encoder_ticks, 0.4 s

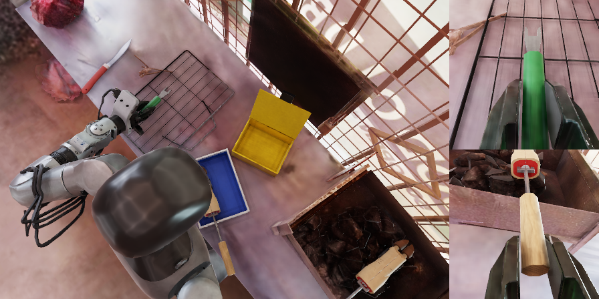R joints 93 -52 -28 -33 54 -45 5, 113 -323 173, 93 -11 -34, -4 -98 20, 18. L joints 50 36 22 -24 -47 -1 -7, 142 320 24, 86 13 -50, 15 -99 0, 18. Camera 89 -77 867, 16 20 -97, 78 -63 0
3102,1461,1729,1667,2657,1533,2109,18,2615,2460,2303,1770,1508,2037,1968,18

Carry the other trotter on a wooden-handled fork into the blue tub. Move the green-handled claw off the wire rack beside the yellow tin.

3144,1465,1681,1700,2765,1428,2322,0,2551,2534,2324,1639,1403,2158,2108,0
